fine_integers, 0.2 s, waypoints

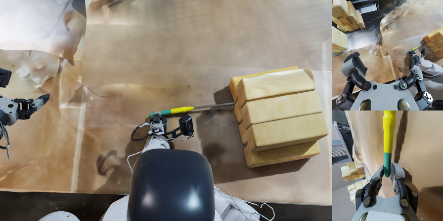R 419 36 28, 78 0 -62, -61 -20 -77, 17. L 355 354 507, 80 -20 -57, -25 -97 -1, 120. Camera 68 -7 1458, 25 1 -97, 5 -100 0
41879,3648,2783,-18720,15304,-9017,1748,35454,35371,50730,26686,-3515,13957,12020

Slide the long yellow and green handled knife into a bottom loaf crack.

41976,3024,2711,-18736,15318,-8996,0,35454,35371,50730,26686,-3515,13957,12020
